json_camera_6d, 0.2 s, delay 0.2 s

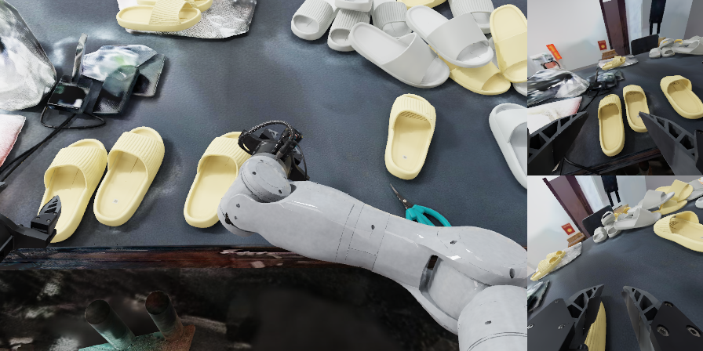R 35 -65 855, 22 -41 88, 80 60 8, 32. L -376 31 674, 4 -49 87, 96 26 10, 78. Camera 756, 0 -60 -80
{"right": {"position": [0.035, -0.065, 0.855], "rotation": [0.560, -0.689, -0.460, 0.799, 0.597, 0.080], "gripper": 0.032}, "left": {"position": [-0.376, 0.031, 0.674], "rotation": [0.278, -0.830, -0.483, 0.960, 0.263, 0.099], "gripper": 0.078}}

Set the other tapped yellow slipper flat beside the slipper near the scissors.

{"right": {"position": [-0.028, -0.055, 0.844], "rotation": [0.569, -0.689, -0.449, 0.795, 0.601, 0.085], "gripper": 0.034}, "left": {"position": [-0.375, 0.031, 0.674], "rotation": [0.278, -0.830, -0.483, 0.959, 0.264, 0.099], "gripper": 0.079}}
